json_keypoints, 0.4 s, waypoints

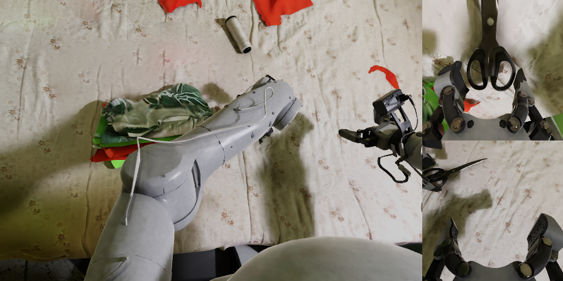R 409 -333 158, 66 36 -66, 48 -88 1, 121. L 434 -82 34, 14 -10 -99, -62 -79 -1, 82. Camera 148 198 854, 28 -19 -94, -6 -98 18
{"right": {"points": [329.7, -376.2, 237.1, 375.4, -271.5, 157.8, 443.2, -394.7, 158.8]}, "left": {"points": [416.8, -69.4, 152.0, 401.9, -121.7, 33.5, 465.1, -41.4, 34.2]}}

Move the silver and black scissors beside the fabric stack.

{"right": {"points": [329.7, -376.2, 237.0, 375.5, -271.9, 157.7, 442.9, -394.4, 158.7]}, "left": {"points": [307.9, -47.9, 154.8, 292.9, -81.1, 36.4, 346.3, -51.7, 37.2]}}
